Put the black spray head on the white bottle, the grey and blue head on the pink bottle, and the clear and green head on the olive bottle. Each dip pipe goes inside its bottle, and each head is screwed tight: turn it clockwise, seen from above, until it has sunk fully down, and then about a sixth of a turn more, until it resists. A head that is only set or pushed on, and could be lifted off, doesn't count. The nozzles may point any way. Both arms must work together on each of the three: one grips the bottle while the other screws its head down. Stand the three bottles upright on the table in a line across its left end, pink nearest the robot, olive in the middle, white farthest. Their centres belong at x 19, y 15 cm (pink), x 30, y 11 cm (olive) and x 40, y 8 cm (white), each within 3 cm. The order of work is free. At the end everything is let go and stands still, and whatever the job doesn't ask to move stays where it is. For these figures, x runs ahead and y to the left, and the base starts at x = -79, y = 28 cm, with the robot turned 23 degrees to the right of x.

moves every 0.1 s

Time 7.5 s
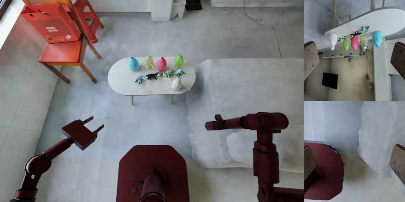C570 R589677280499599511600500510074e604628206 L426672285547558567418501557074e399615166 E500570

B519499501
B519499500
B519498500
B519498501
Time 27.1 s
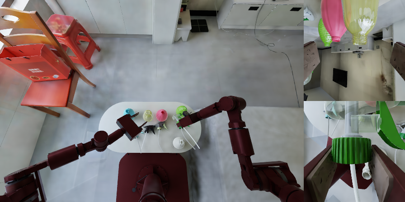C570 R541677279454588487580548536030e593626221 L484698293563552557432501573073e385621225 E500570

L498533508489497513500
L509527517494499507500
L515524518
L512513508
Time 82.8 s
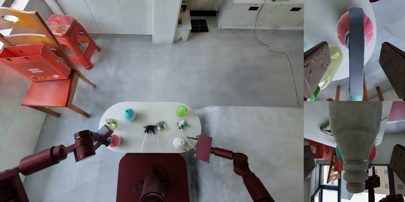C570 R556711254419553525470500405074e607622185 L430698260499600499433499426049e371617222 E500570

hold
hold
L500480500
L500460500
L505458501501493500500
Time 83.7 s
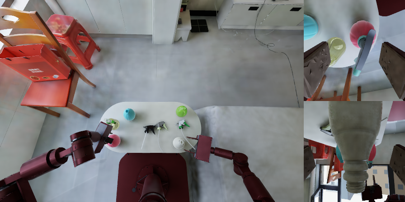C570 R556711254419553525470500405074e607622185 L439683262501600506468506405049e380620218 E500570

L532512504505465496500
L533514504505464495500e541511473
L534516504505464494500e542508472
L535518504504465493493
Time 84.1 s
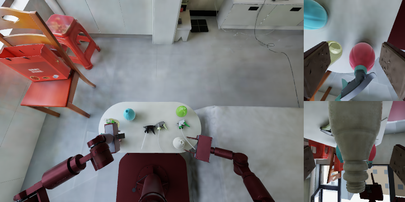C570 R556711254419553525470500405074e607622185 L451689264503599514516513402049e394624209 E500570

L536519504504465492493
L536522504504465491500
L537525504504466491500
L539528505504466490500
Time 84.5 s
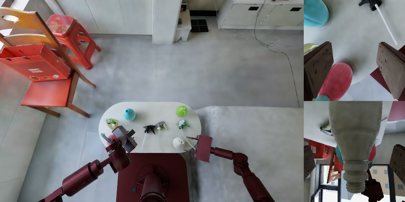C570 R556711254419553525470500405074e607622185 L466698266505597522566513426043e410624200 E500570

L540529505503466488500
L540532506502467487500e528496504
L540535506502468486500e526497513
L531538510502478489500
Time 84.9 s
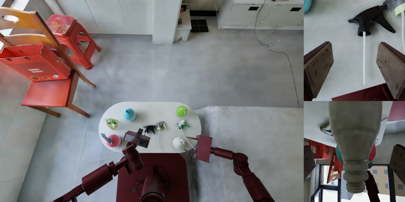C570 R556711253419553525470500405074e607622185 L482713268510595530595499470043e423623201 E500570

L524541511501487493500
L514536511500493497500
L508530511e513496532
L503516507e504498521
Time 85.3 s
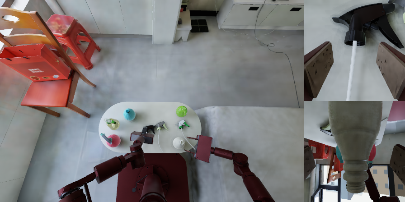C570 R556711253419553525470500405074e607622185 L489729272512594532598494482043e432621213 E500570

L500503505
hold
hold
R497501500 L501501501499501501500
R493503500 L502503502498502503500
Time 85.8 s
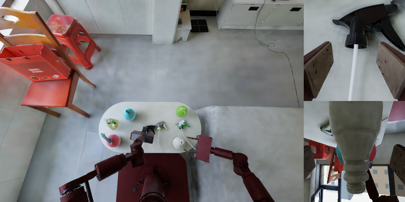C570 R556711254419554525470500405074e607622185 L489730273512594531598494481043e433620215 E500570

R492503501 L502503503498503503500
R492503501500499500500 L503502503498503503500
R492503501 L502503503498502503500
R492504502 L503504503498502503500e509493520
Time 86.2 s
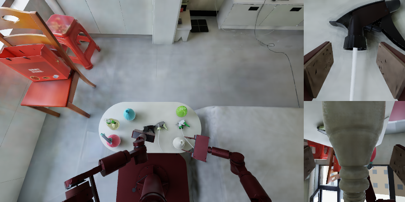C570 R553712254419553525470500404074e605623186 L490731274508596528597498477043e437618219 E500570

R493504502 L502506504
R493504502 L500506505
R493505502 L500507503
R493505502 L501507503
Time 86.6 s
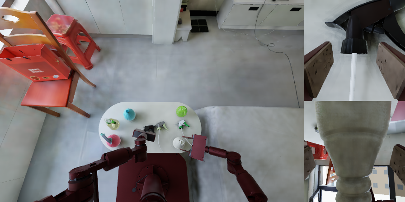C570 R549715255419553525470500404074e603624188 L490734275507596527597500476043e441615226 E500570

R493504503 L500507504
R492504503 L500507504
R492504502 L500508504
R493504502 L500508504
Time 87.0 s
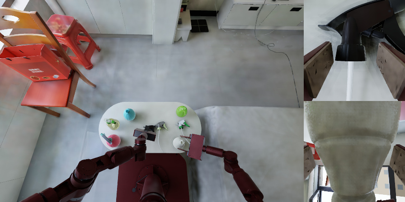C570 R546717256419553525470500404074e601624190 L491737276509596527597498476043e445612230 E500570

R496502502501500501460 L498506504500500502460e508491527
R499501501501500501460 L496504504500500503460e511491518
R500500500500500500460 L498501504500500502470e508494507
R500500500500500500460 L500500500500500500470
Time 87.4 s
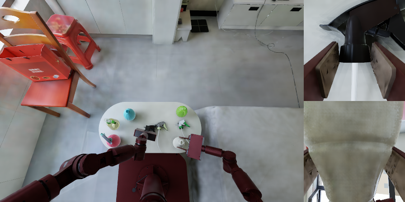C570 R545717256419553525471500404059e600625191 L492737276507596527597499476030e447611235 E500570

R500500500500500500460 L500500500500500500470
L499501498
hold
R512492496500500500516 L499495499500500500514
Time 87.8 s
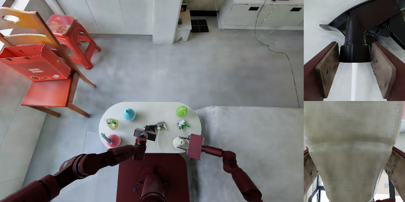C570 R546716256419553525471501404061e601624190 L491737276507596527597499476032e445611237 E500570

R525484492500500500516 L498490499500500500513
R527484491500500500510 L498484501501501500508
R523487492 L497481501
R512493496 L497482500
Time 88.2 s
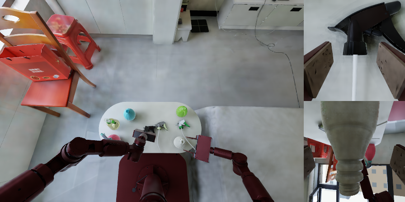C570 R556711253419553525471501404075e607622185 L490731274507596527597499476044e434611248 E500570

R503498498 L497483500
L498490500
L499497501
hold
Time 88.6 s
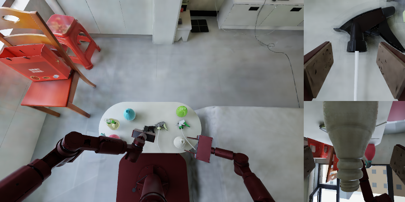C570 R556710253419553525471501404075e607622184 L490728274507596527597500476043e431610252 E500570

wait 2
R498503501 L500503499501499500500
R495504503 L501506498503498500500
R494505503499501500500 L501507497504498499500
R494504505 L502507496504498499500
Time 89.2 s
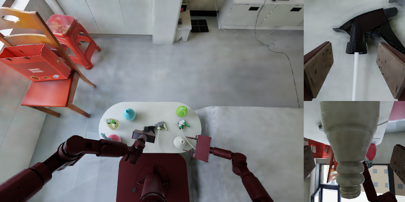C570 R555711254419553526470500405075e606623185 L490729274507595531598500479043e432611249 E500570

R494504503 L501508497
R493504503 L502508498501500500500
R493505502 L501507501
R493505503 L501507501
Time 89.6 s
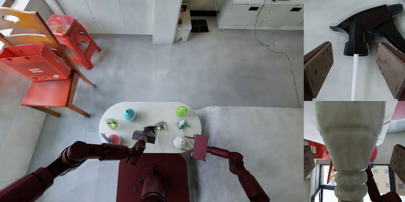C570 R551714255419553526470500405075e604623187 L490733274507594533598500480043e436613243 E500570

R493504503 L501508501e508503484
R493504502 L502508501e510503482
R493505502 L501508500
R493505502 L501507501
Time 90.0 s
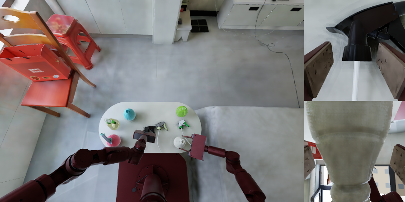C570 R549716256419553526469500405075e602624190 L490736275507594533598500480043e440613237 E500570

R493504502 L502507501
R493504502 L502507501
R496502502500500500460 L503503500500499499460
R499501501500500500460 L501501502500500500460
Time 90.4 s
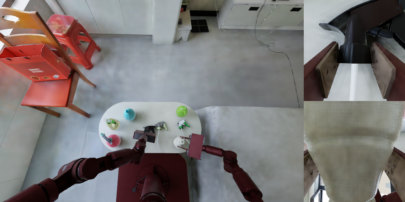C570 R546717257419553526469500405057e601625191 L491738275507594533598500480030e446612232 E500570

R500501500500500500460 L500500501500500501470
R500500500501500500460 L500500500500500501470
R500500500501500499460 L501500500500500500470
hold
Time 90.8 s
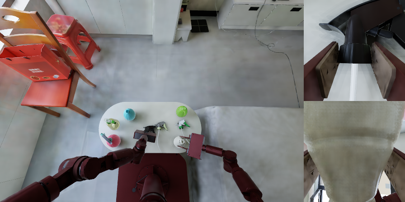C570 R547717258419553526469501405056e601625191 L491738276507594533598500480030e447612233 E500570

hold
hold
hold
hold
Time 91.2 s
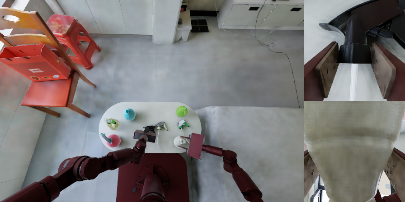C570 R547717258419553526469501405056e601625191 L491738276507594533598500480030e447612233 E500570

hold
hold
R498491501 L500494501
R496482502 L500487500
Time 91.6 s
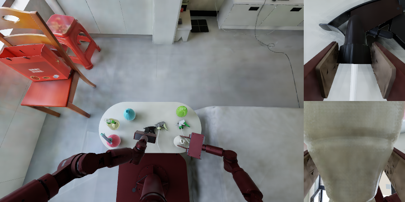C570 R546714258420553527469501405056e601624189 L491737274507594532598500480030e443611238 E500570

R495479501500499501490 L498474505500501501490
R495480500 L496466505498501502490e465493542
R489482503499499501490 L488454506489502504490e460484550
R482483506 L479446504480503506490
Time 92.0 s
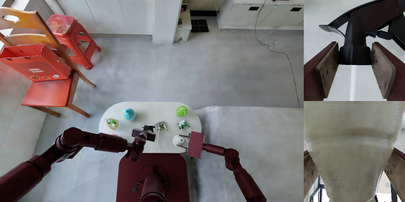C570 R542706259419552525470499405056e601623185 L488721274503598521597502476030e429606258 E500570

R478483508499498501490 L474441508473506503490
R477483509499497502490 L473440507469509499490
R476485509499497502490 L472440508470510491490e447469535
R474486510 L474441506471510484490e442481519
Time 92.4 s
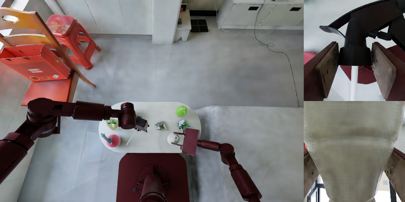C570 R532700262417551521473497404056e598624187 L477696276509597476591482463030e410591277 E500570

R473487511500498501490 L473445505475509477490
R472487511500497501490 L476446504479508471490
R472488511500497501490 L475451504486506468490
R472489511500497501490 L477454504491504465490
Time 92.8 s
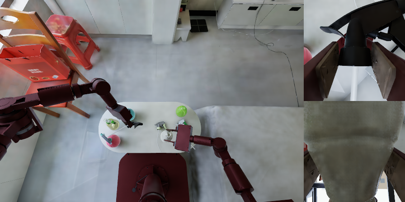C570 R520694267415550518477496403056e594625192 L467674278543575449566436461030e385590275 E500570

R472489512500497500490 L478458504498502464490
R471490512500497500490 L480460504503500463490
R471491511500497500490 L480463503508498464490e460519458
R471491512500497500490 L481465503511496465490e467521455
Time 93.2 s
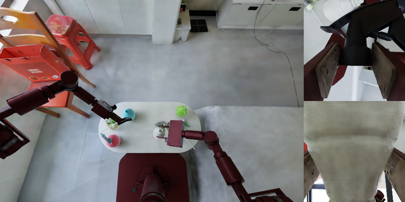C570 R510691271414550514481495402056e589626197 L460659280572549452529415456030e368594263 E500570

R471492512501497499490 L481468502516494467490
R471493512e480499515 L482469503519492469490
R471494511501498499490e480498515 L482471503521491472490
R471494511501497499490 L484472502523490474490
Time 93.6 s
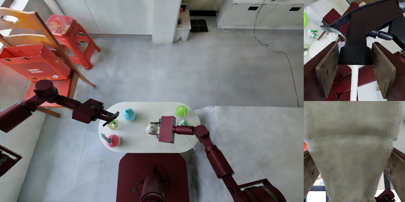C570 R496688276415551511485497401056e581625204 L452643282595517473492430429030e357602243 E500570

R474494512 L484474502525488476490
R475493511501498499490 L484475502526486478490e499518456
R477493509502498499490 L485476503528485481490e503518457
R478494509502498499490 L486477501529485482490
